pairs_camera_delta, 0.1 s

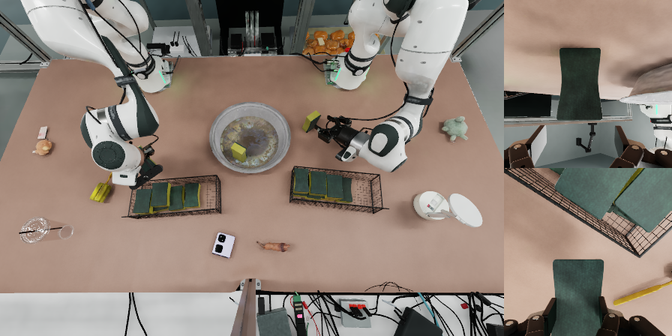R -448 -32 851, -27 2 96, -77 60 -23, 49. L 311 -206 936, -57 -57 59, -79 58 -21, 77. Camera 931, -1 -34 -94

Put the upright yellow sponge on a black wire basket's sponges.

R: position x=+62 y=+53 z=-17 rotation rx=-15.1 ry=+15.4 rz=+10.6 grip=-40 | L: position x=-2 y=-6 z=-7 rotation rx=+1.4 ry=+0.4 rz=+0.4 grip=-1
